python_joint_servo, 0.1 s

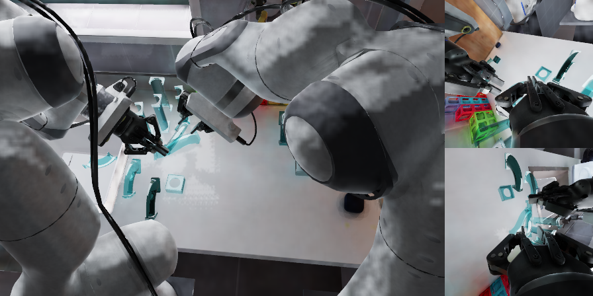R joints 32 16 5 -128 64 149 -3, 445 186 340, -3 60 -80, 29 77 56, 38. L joints 32 15 -7 -134 -37 106 16, 375 245 316, -23 -75 -62, -60 61 -52, 7. Camera -106 -12 1117, 53 11 -84, 10 -99 -6
right.servo_j([0.560, 0.271, 0.092, -2.227, 1.116, 2.599, -0.049])
right.gripper.move(0.038)
left.servo_j([0.553, 0.262, -0.116, -2.347, -0.645, 1.854, 0.275])
left.gripper.move(0.007)

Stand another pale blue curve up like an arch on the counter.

left.servo_j([0.553, 0.244, -0.119, -2.360, -0.649, 1.862, 0.272])
left.gripper.move(0.000)
